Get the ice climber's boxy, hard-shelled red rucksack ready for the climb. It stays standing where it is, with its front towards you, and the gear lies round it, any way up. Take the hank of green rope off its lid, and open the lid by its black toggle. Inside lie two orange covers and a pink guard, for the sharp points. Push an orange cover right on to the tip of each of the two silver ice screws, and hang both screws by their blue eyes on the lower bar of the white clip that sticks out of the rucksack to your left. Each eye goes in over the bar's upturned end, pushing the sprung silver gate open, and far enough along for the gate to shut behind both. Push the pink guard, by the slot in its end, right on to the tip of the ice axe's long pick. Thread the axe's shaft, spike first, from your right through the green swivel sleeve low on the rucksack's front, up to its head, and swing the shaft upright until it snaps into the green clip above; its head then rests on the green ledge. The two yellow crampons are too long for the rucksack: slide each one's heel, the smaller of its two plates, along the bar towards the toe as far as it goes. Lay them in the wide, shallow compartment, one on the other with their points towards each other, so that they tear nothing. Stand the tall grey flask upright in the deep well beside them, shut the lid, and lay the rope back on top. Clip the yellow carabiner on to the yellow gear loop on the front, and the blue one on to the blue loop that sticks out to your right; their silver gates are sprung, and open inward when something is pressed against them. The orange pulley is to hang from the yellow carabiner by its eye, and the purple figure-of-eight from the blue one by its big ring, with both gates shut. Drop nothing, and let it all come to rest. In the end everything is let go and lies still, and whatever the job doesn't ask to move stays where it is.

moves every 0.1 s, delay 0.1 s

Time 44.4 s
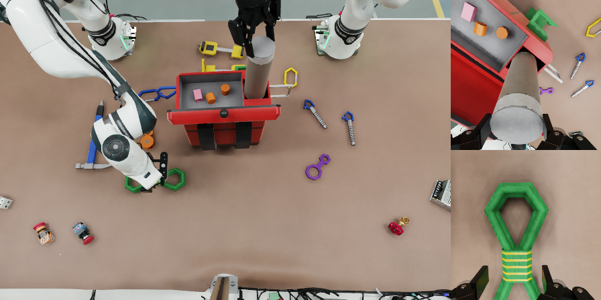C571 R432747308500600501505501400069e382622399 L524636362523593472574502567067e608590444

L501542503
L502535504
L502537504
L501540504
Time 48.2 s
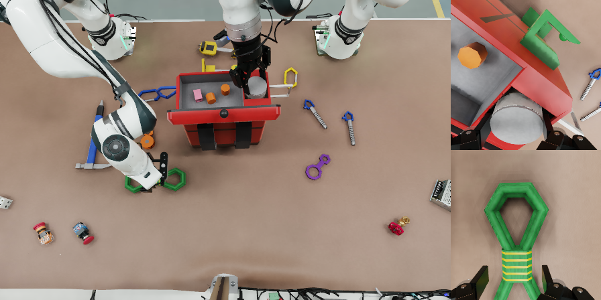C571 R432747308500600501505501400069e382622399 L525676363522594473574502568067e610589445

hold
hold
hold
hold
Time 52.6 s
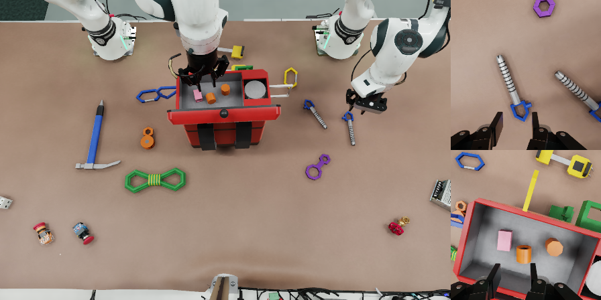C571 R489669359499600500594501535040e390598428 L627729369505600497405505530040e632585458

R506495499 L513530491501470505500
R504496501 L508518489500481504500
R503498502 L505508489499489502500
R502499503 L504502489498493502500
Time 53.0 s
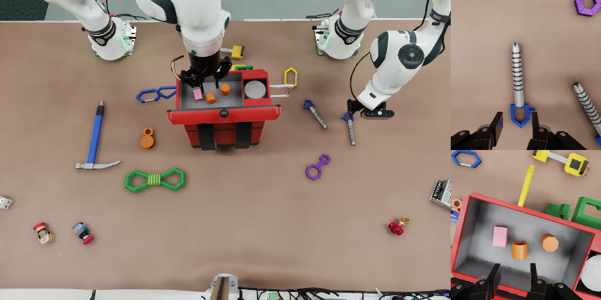C571 R490669358500600500594500535040e391599427 L630739370502600501400501505040e631586447

R501500502 L503499490498495502500
L503498490498496502500
L503498491498497502500
L504499492
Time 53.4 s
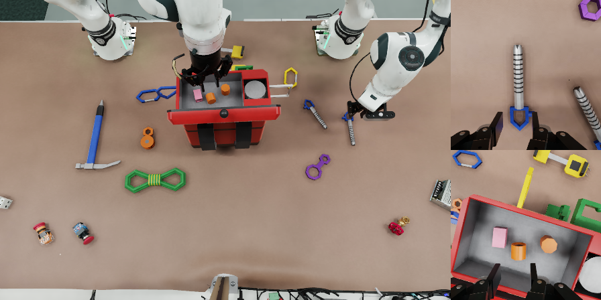C571 R491668359500600500594500535040e391599427 L630739368501600500400501501040e631586446

L503500495
L502501498
hold
hold
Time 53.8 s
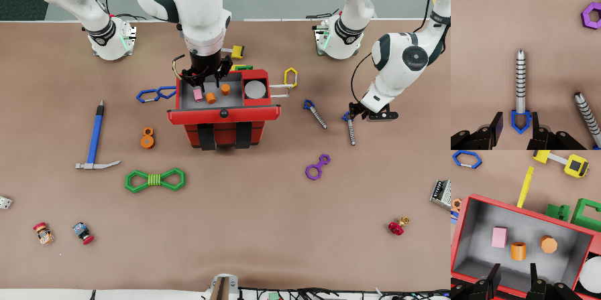C571 R491669358500600500594500535040e392599426 L631739367500600499400500499040e631586446

hold
hold
hold
hold
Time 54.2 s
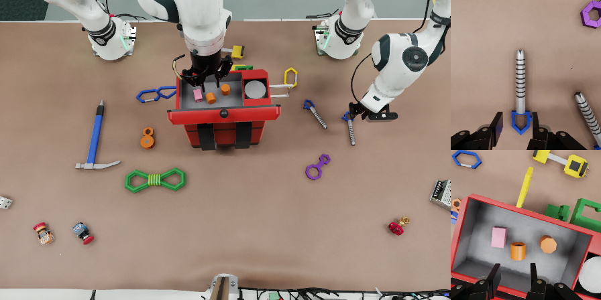C571 R491669359500600500593500535040e392600426 L631739367500600500400500500040e631587445

R499511500500502500495 L500513500
R499521500500503500495 L500526499
R498530500500504500495 L500537500
R499534500499504499500 L500542502
R497530499499504499500 L499537502
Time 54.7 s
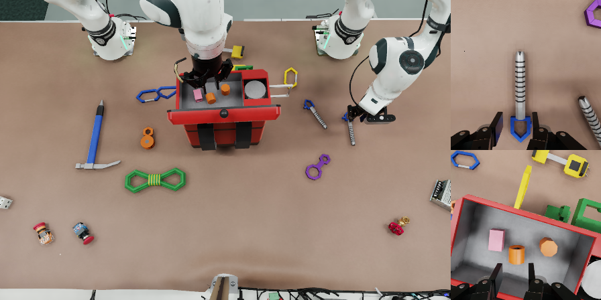C571 R492674359500600502594500534036e392600425 L631746367499600499400499500040e631589438

R496526498498504500500 L498527500
R495522498498503500500 L498516498
R496519498498502500500 L497509498
R496517497 L496505498
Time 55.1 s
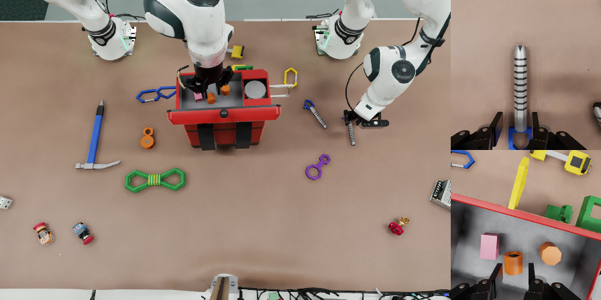C571 R492681360499600502594500533036e392601424 L632754367500600500400500500040e631592429

R496514497 L496502500
R496513496 L496502500
R496513497498502499500 L496502501
R496514497498502499500 L496503501
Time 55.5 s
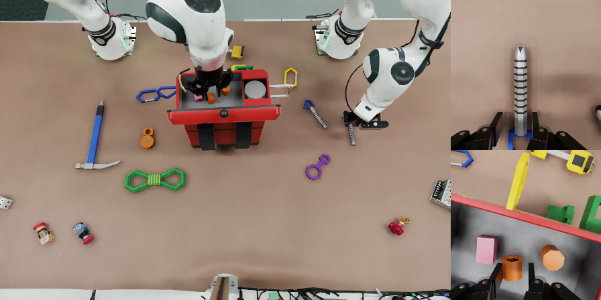C571 R492684360499600502594500533036e392601424 L632754367500600500400500500040e630592427

R496511497498502499500 L496502501
R496512497 L496502501
R496513498 L495501500
R496513498 L495500500
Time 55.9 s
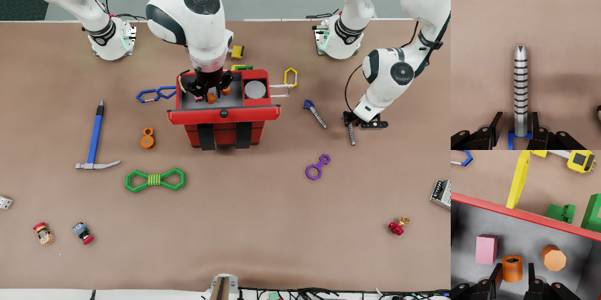C571 R491684359499600501594500533036e391601424 L632755367500600500400500500040e630593427

R497512499 L495500500
R497512499 L496500500
R497509499 L497500501
R496505498
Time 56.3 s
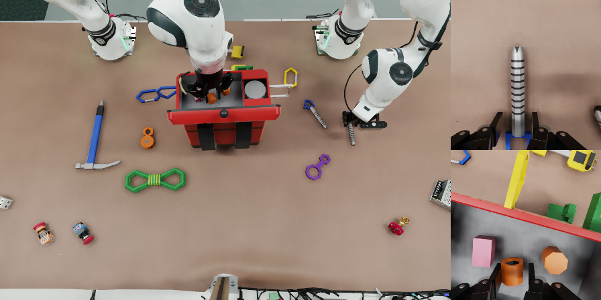C571 R492687359500600501595499532036e391601424 L631755367500600500400500501040e630593427

R496500499
R496497499
R497495500
R497495501
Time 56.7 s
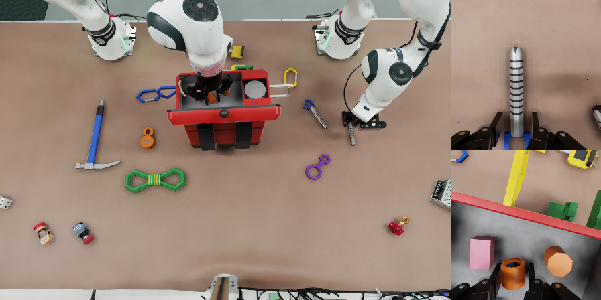C571 R491688358501600501595499532036e391601424 L631755367500600500400500501040e630593427

R497496502
R498498502
R499500502
hold
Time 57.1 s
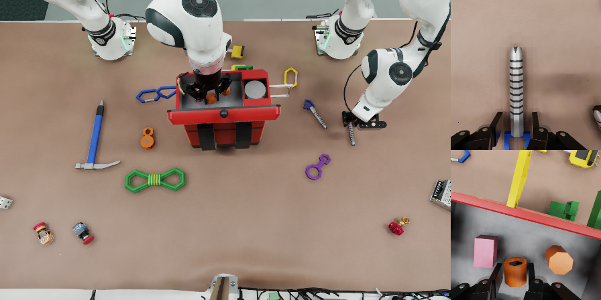C571 R490687359500600499595500532036e391600425 L631755367500600500400500501040e630593427

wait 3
R502500501
R502500501
R502500501501500500464 L500500501500500500460
R502500501501500500464 L500500500500500500460
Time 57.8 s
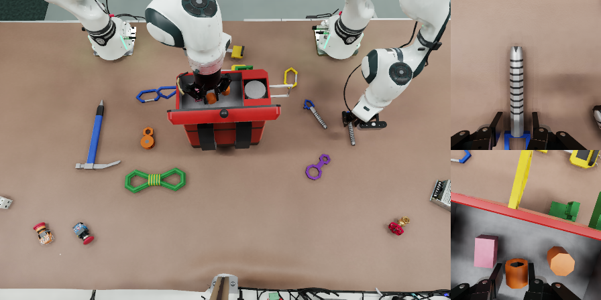C571 R490687359500600499595500531034e391600425 L631755367500600500400500500039e630593427

R502500500501500500465 L500500500500500500461
R501500500501500500473 L500500500500500500477
R501500500501500500473 L500500500500500500484
R501500500501500500473 L500500500500500500484
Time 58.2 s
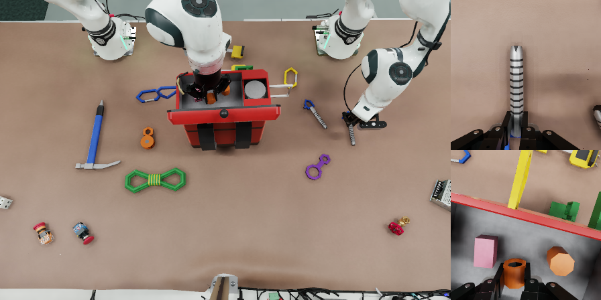C571 R490687359500600500595500531027e391600425 L631755367500600500400500500016e630593427

L500500500500500500484
hold
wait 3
R502486500 L500485500
R502471500 L500470500
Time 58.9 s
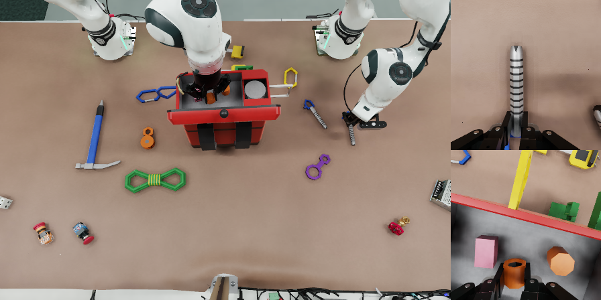C571 R490687359500600500595500531027e391600425 L631755367500600500400500500016e630592428

R504461502498506498490 L495455504501500500490
R506456505495512497490 L489443508502501501490
R511447517491525495490 L475428518504502503490
R515439529488535494490 L461418528506504506490
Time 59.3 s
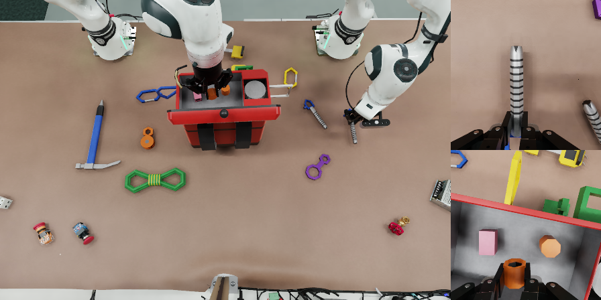C571 R493676358503600499598497520027e391598428 L629745367499600502400499500016e631589439

R522433544486541492490 L449413537507505509490
R527431553485543490490 L442412542507506512490
R532437558485544488490 L440415544507508516490
R534445558486544486490 L440419545507510518490
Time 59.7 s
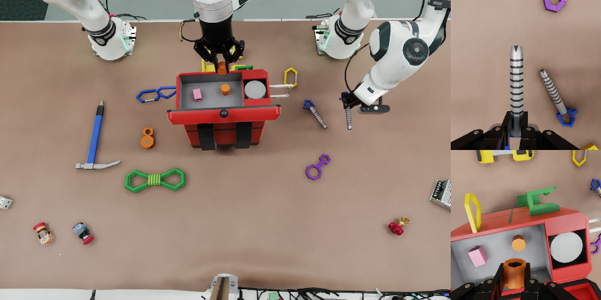C571 R504655373510598485596487477027e392594439 L614722377489599512401489502016e632585463

R533460550487542485490 L440422543507512521490
R532471541487540485490 L440422541507513523490
R527483528489532487490 L439421538507515526490
R524492519491525488490 L438421537507517528490
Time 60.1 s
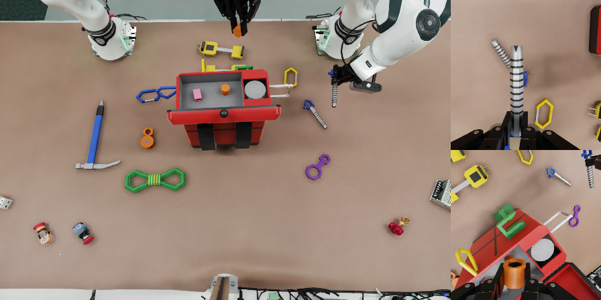C571 R515644390514595471576471442027e392591448 L596702390472593522405469509016e637587480

R515496506493515492490 L437421537506519531490
R508498497494508496490 L436421537505520532490
R504500493495503498490 L436422537505522534490
R503501492495501499490 L437421537504523535490
